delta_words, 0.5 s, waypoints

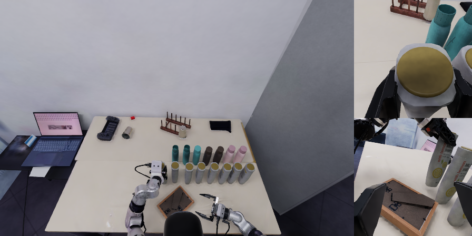R 126 859 257, -94 0 33, 32 -27 91, 75. L -67 827 432, 15 44 88, 99 -9 -13, 36. Camera 1009, 1 72 69, 100 -2 0

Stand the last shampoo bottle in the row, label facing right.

R right 0 tipaway 0 open 1 L left 2 away 14 tipaway 1 ccw 6 tipleft 6 close 21
